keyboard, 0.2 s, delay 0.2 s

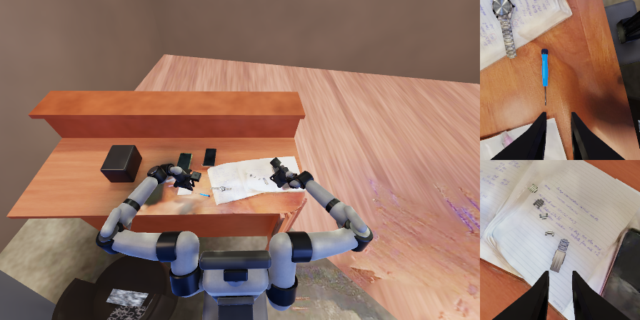R 195 936 618, -46 74 48, 73 1 69, 20. L -235 942 552, 41 91 -10, -24 0 -97, 21. Camera 1042, 1 79 62, 100 -2 0

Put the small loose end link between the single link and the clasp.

R> a1 f1 x1
